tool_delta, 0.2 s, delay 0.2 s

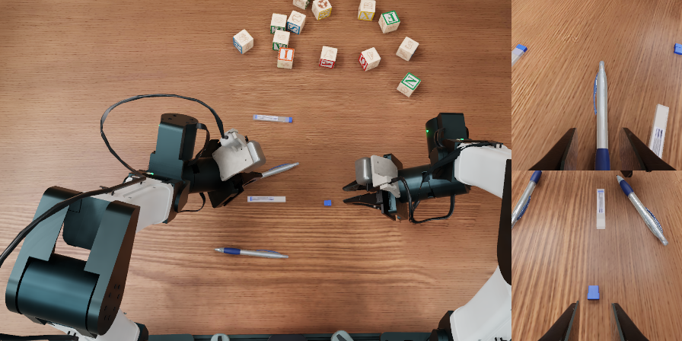R 171 850 238, -84 54 -1, 0 2 100, 22. L -2 854 285, 76 59 28, 36 -2 -93, 29. Camera 898, 0 95 32, 100 0 0

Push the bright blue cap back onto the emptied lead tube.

R500500500500500500501 L502501499499501500501
